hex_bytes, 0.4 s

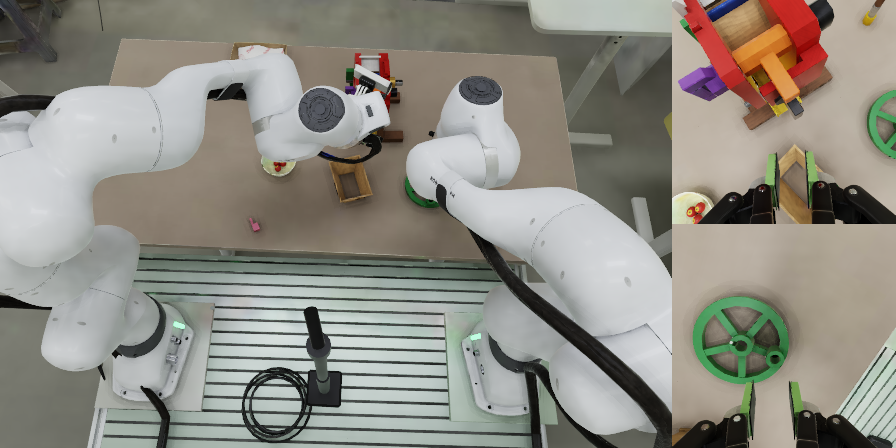R 232 989 502, -2 100 0, 37 0 -93, 33. L 58 935 598, 22 88 43, 89 0 -45, 28. Camera 1076, 1 92 38, 100 -1 0

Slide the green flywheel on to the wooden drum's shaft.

80D8138627DD8327FC9EF800800800800800800B14
